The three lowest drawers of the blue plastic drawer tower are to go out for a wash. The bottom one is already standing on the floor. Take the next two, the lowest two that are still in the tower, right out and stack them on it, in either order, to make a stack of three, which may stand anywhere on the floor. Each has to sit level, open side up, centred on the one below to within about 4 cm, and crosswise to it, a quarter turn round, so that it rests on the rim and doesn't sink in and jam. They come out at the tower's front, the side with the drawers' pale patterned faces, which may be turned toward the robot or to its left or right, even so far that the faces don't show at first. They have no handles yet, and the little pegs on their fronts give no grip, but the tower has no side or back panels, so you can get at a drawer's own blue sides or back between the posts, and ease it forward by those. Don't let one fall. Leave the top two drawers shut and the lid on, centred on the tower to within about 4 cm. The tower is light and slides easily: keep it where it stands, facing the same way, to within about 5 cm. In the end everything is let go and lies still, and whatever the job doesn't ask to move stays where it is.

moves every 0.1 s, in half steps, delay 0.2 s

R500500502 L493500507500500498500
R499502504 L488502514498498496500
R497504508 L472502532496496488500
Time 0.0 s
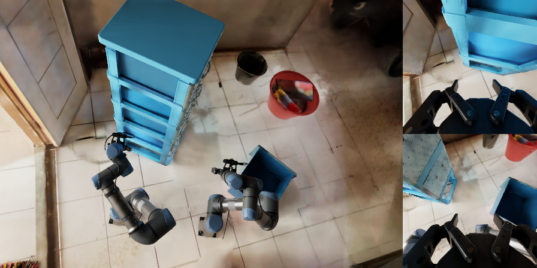C561 R621874375505587549599501488088 L463912418505588548600500491088

R494506513 L461500545496496484500
R491508521498502500500 L438498566497494478500
R488510530496504501500 L425496576499492474500
R483514542494504501500 L402502587496496472483
R480518551494504501500 L394506588497502474483
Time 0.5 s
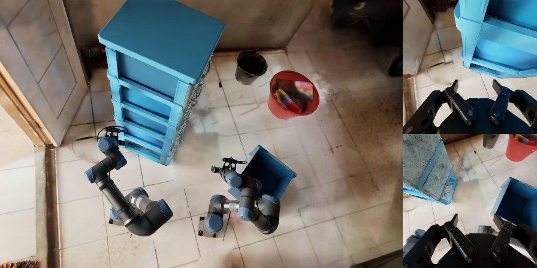C561 R620875378505587549599501488088 L454912428513588546599489494088

R474524566494506501500 L384514590493508479465
R471528574492508501500 L384516584491510481480
R469530587492508501495 L388510589487494475465
R467532591490508501495 L395502594486478470481
R466534593492508501493 L428504602479460460471
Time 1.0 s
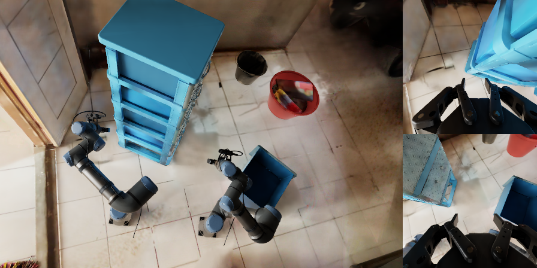C561 R614879392506589544599502483087 L430914447530586541595470493052

R464532593490508501500 L459512602474458455486
R466530595492508501494 L511530601467462450477
R466530595490508501500 L541538596465468448489
R466532595490508501494 L570546592463474446480
R464532595490508503500 L578546589461478447490
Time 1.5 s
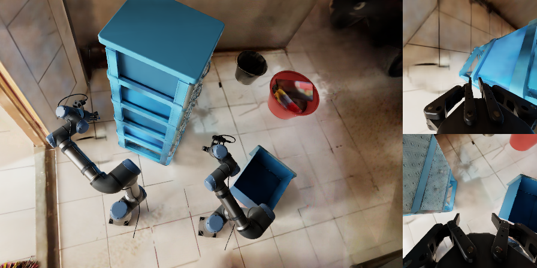C561 R607886412508592537597501477078 L420918469547581535578443526015

R464532595492508503494 L580546592463482446491
R466532595492508503500 L579546597463484446500
R466532595492508501500 L568546606465486446500
R466532595490508501500 L559548613467488446500
R467530589492506501500 L550544606469490450500
